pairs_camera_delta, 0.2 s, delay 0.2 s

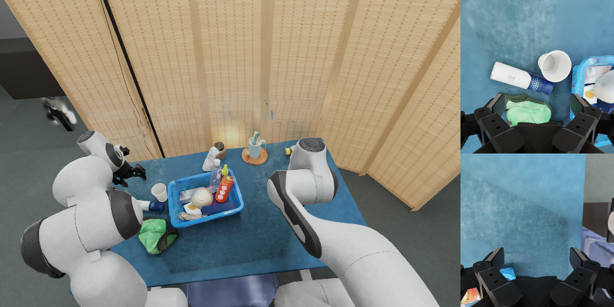R 234 183 866, 3 64 77, 7 77 -64, 85. L -447 136 1062, 23 60 76, 94 -34 -1, 85. Camera 1096, -3 -66 -76

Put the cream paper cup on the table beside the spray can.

done
